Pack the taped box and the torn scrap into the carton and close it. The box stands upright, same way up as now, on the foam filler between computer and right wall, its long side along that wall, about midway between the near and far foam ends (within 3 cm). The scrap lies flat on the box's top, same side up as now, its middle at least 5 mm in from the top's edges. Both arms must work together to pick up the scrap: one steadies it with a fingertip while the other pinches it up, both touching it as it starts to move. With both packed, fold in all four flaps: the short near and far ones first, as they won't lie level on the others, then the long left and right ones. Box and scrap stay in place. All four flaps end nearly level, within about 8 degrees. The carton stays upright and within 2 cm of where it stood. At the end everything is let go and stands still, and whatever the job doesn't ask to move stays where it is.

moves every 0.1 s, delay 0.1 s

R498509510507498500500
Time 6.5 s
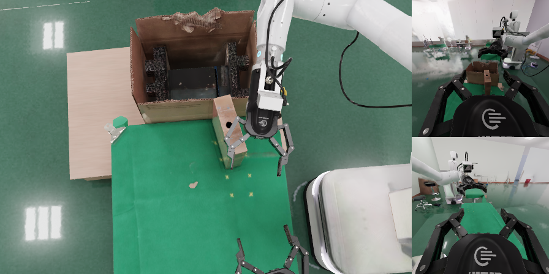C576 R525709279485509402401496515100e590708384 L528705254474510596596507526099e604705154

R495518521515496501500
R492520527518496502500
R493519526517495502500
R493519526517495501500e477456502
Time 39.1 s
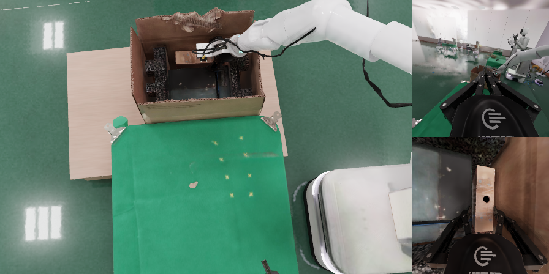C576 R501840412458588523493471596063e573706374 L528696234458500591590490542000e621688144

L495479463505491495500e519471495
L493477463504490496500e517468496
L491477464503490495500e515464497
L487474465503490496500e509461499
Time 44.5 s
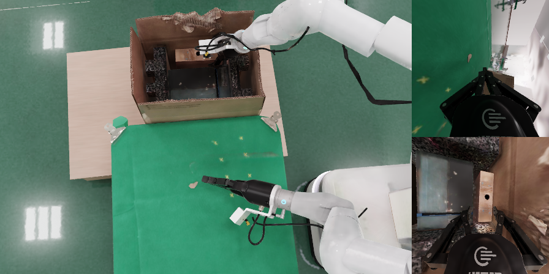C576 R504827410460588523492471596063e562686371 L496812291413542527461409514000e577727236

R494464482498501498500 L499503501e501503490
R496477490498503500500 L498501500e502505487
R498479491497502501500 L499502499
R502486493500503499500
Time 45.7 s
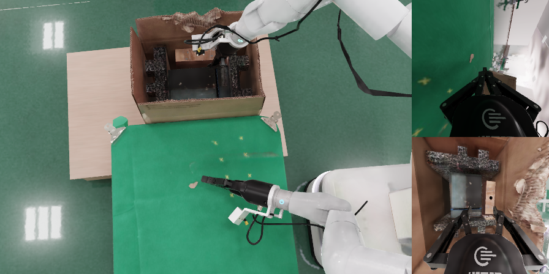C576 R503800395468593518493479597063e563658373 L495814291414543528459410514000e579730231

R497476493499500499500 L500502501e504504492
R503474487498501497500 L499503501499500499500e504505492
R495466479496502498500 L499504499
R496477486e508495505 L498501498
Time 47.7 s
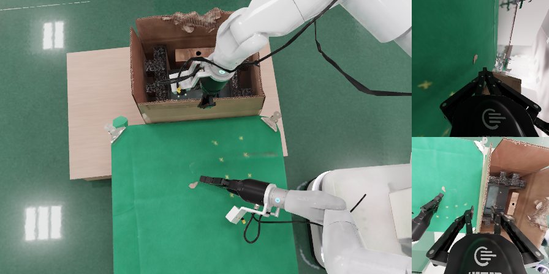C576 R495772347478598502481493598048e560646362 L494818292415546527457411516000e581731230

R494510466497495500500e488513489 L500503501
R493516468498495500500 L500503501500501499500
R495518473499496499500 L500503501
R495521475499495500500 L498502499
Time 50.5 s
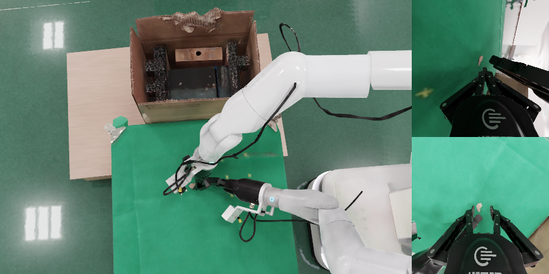C576 R487821291479597484440500580046e546692331 L492824293417550527453413517000e584733230

R501505494499499499500
R500503496
R501501496
R501500497
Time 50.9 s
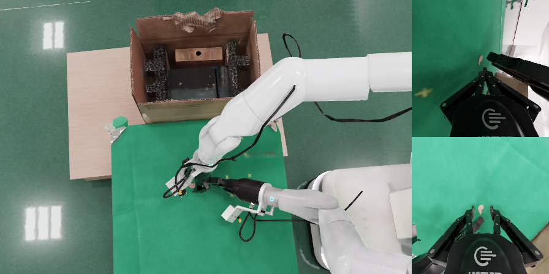C576 R487822290480597484439501579046e546695330 L492824293417550527453413517000e584733230

hold
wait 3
R501503499500499501493 L497502500
R501506499500499501493 L494504499500499501500
R501508502501499500490 L494504500
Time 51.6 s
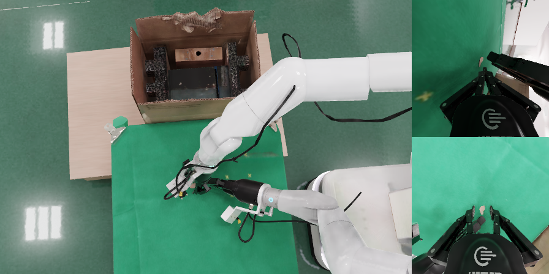C576 R487823288479596483439501579043e546695330 L491825292417550526453413517000e585733231

R499508503501499500493 L496504503501499501500
R500508499500500500491 L497503503
R501508499499500500494 L500502504
R500504500 L501501504
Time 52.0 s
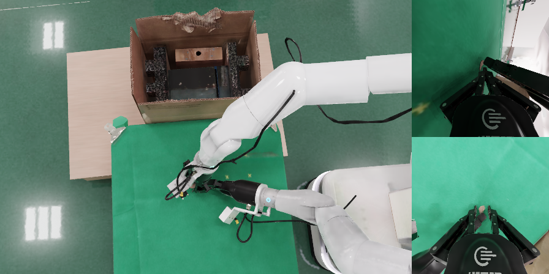C576 R487826289480596483438500578032e547697328 L489826292416548525454413516000e588734234

R499503501 L500500502
R498504501 L501501503
R499505501 L501501503
R500504499 L502502502
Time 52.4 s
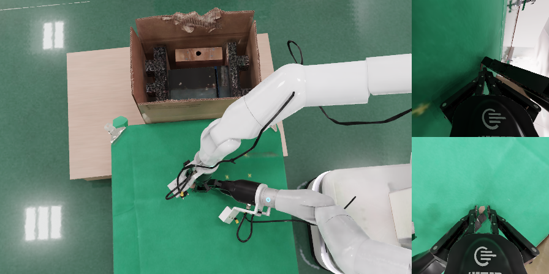C576 R487828289479596483438501578031e548699328 L489827292416548525454413516000e588735235

R499503500 L502501502
R499502500 L502501502
R499502500 L502501502
R500503500 L502502502
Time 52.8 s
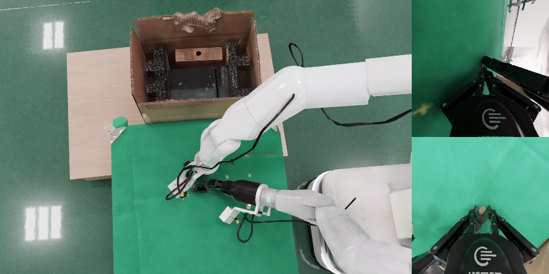C576 R487829289479596483438501578031e548700327 L489827291416548525454412516000e589735236

R501503500 L502502502
R501503501 L502501502
R502503501 L502501502
R503503501 L502502502
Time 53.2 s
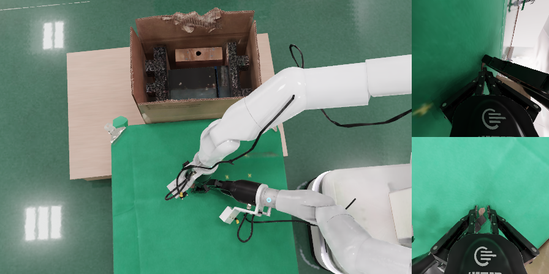C576 R486829289479596482438501578031e548700327 L489827292416548525455412516000e590735236

R503503501 L501501501
R503503501 L501501501
R503503501
R503503501
R503503501
R503503501
R503503501
R503503501
R503503501
R503500501 L501499500
R503498501 L501498500
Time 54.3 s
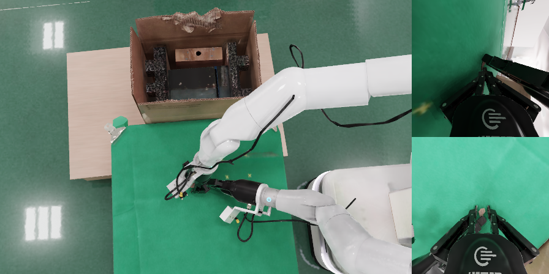C576 R486829288479596482438501579031e548700327 L490827292416548525454412515000e589735236

R502498502 L501498499
R500499504 L500498497
R499500504 L499499497
R498501503 L498500497
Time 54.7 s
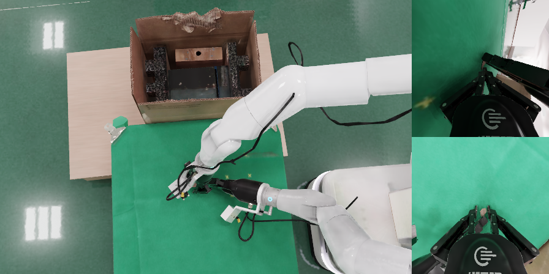C576 R488828288480596482438501578031e548700328 L491827293417549526454413515000e589735235

R498501502 L498501497
R500502501 L499502497
L499502497
L500502497
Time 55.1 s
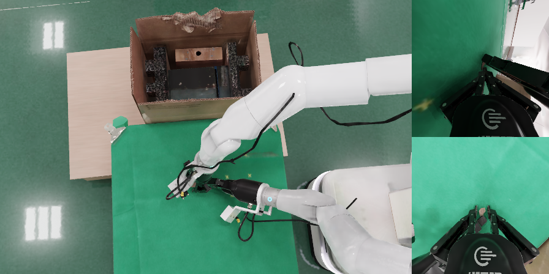C576 R487829289479596483438501578031e548700328 L490827293416548526455412515000e590735236

L500502497
L500502497
L500502497
L501502497
L501502497
L500502497
L500502497
L501502497
L501502497
L501502497
L501502497
R501500501 L501501497
R502499502 L501501497
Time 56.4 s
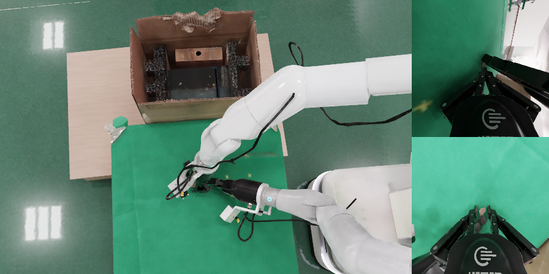C576 R487829289479596483438501578031e548700328 L490827293416548526455412515000e590735236

R501500502501499500495 L500501497
R499501504501499500495 L500501497
R499501503501500500486 L500501498
R501501502500501500488 L500501498
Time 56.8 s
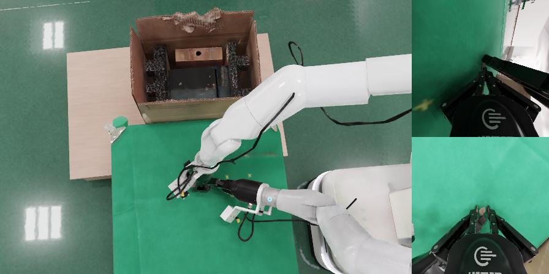C576 R487829289479596483437500578025e548700328 L490827293416548526455412515000e590735236

R501501500500500500492 L500501497
L500501498
L500501498
L500501498
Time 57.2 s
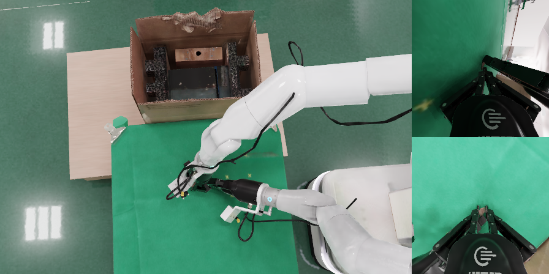C576 R487828289479596483438500578019e548700328 L490827293416548526455412515000e590735236

R501501501500500500507 L500501498
L500501498
L500501498
L500501498
L500501498
L500501498
L500501498
L500501498
L500501498
L500501498
L500501498
L500501498
L500501498
R502501501 L501501498
R504501501 L503501498
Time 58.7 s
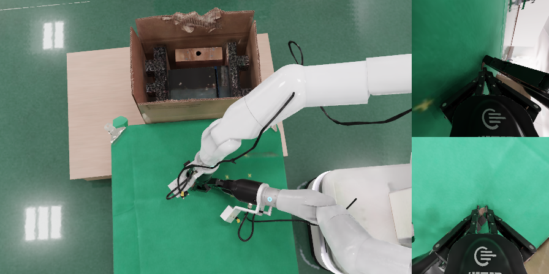C576 R487828289479596483438501578019e548700328 L490827293416548526455412515000e590735236

R505501501 L504501498
R506501501 L504501499
R507501502 L505501499
R507501502 L505501499
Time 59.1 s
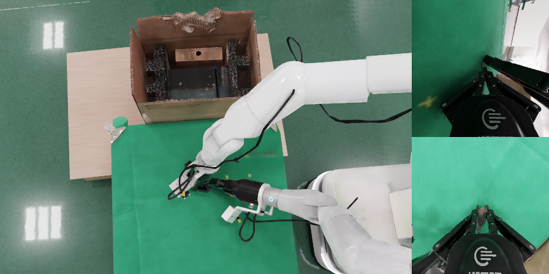C576 R488828289478596482438500578019e548699330 L491827292416548525455412515000e590735235

R506501502 L504499499
R505501502 L503498499
R504500502 L501496499
R503499502 L500494499
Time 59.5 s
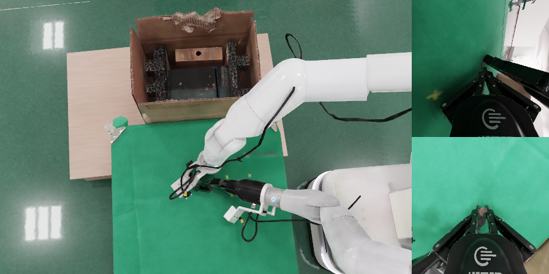C576 R489828289479596482438501578019e548699331 L493827292416549525454413515000e589736234

R502498502 L502491498
R500496502 L503489497
R499494502e501500504 L503486496
R497493502e501500505 L501484495
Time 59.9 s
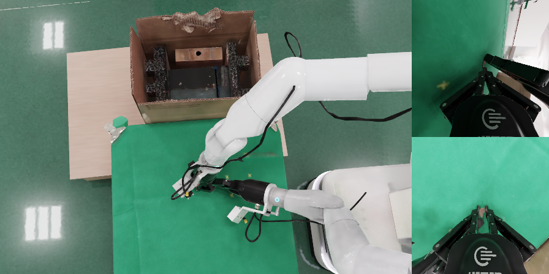C576 R491828289480596483438501578019e548698332 L497826292417550526453413516000e588735231

R497494501 L500487496e499501489
R499496501 L499488496e501502491
R497494500 L500489497
R496494501 L500489498
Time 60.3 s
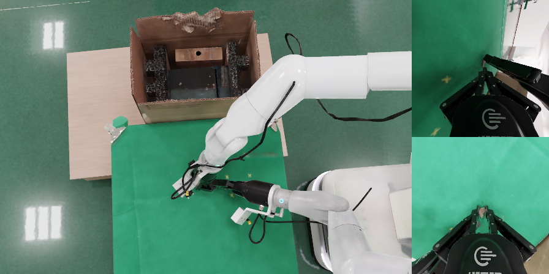C576 R491827289480596483438501578019e548698333 L499824291417550525453413515000e587736227

R496494501 L499488498
R497495500 L499488497
R497495501 L497490497
R497497502 L495492497
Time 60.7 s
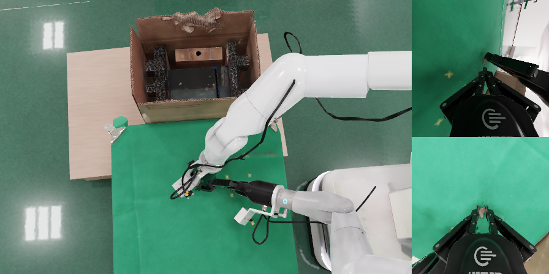C576 R491826289480596483438501578019e548697333 L501822290417550526453413515000e587736225

R497497502 L494492499
R497498501 L494493499
R497498501 L494493499
R497498501 L494493499
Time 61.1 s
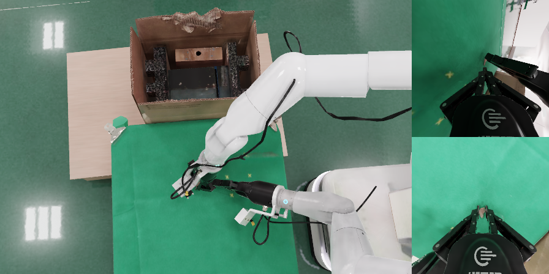C576 R491825289480596483438501578019e547697334 L501822290417550525453413515000e587736225

R498498501 L496494500
L498496501
L499498501
hold
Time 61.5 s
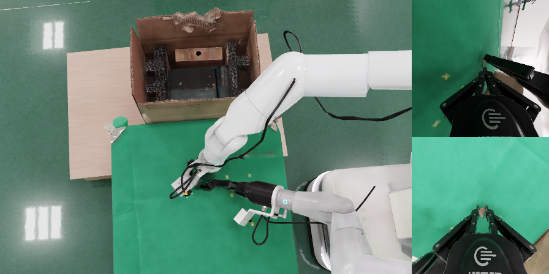C576 R490825290479596483438500578019e547696334 L500820290416549525454413515000e586735224

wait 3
R499497507 L504495490
R499495515500501500500 L508490479
R497491526501508499500 L506488470499500500514
R497488532501513499500 L505487471499500500506
R495485534501513499500 L501486473500499502513
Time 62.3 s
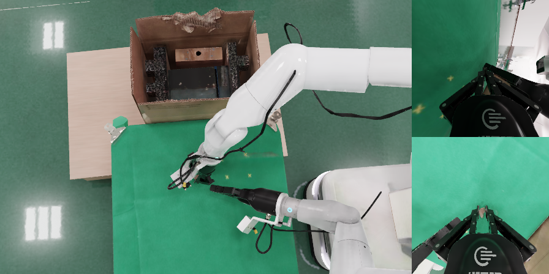C576 R490822296479597485444501583019e547694338 L503816283416548526454413516005e584734216

R496485536501514499500 L499486474500499504509
R497490523500509500500 L499492483500499502508
R499486519501507499500 L498492484501499503517
R499479521501510498500 L496487481501499506515
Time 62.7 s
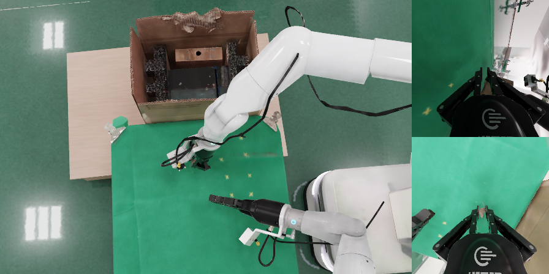C576 R489817308478597489458501591019e548688345 L502810275414545525458411514017e584733209

R497481516501507499500e502492510 L498492482500499504510
R499479514501506499500e502491510 L501499492
R502473514500507497500 L501501499
R499472513500506498500 L501501499
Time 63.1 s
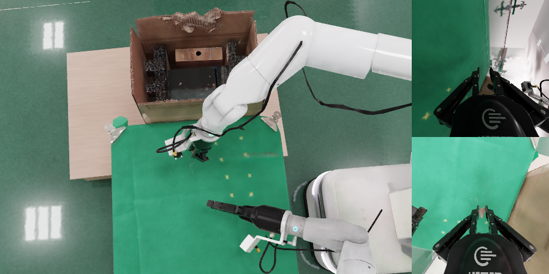C576 R489809315480598493469500595019e548684348 L501807270412541525461409513029e585734206

R497471512500507499500
R501469514501508498500
R500470513501507499500 Le505503496
R500471514500508500500 Le506503496
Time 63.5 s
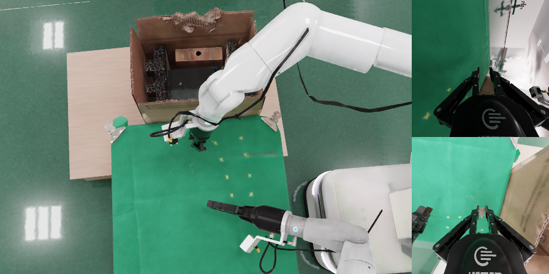C576 R489797321482598496479500598019e548676351 L501807270412541525462409513029e585734206

R503470518501510500500
R502469521502510500500
R502470520502510501500
R503471522501511502500
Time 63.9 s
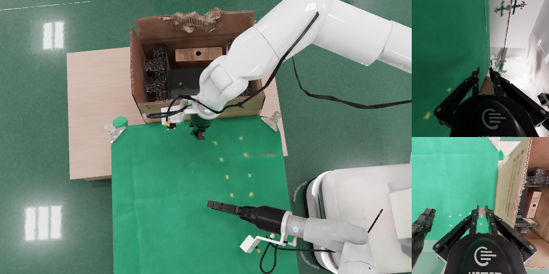C576 R490785328482598501493498600019e550668354 L501807270412541525461409513029e586734205

R503472523502511502500
R503477529503510502500
R503481531503508502500
R504485532503508501500
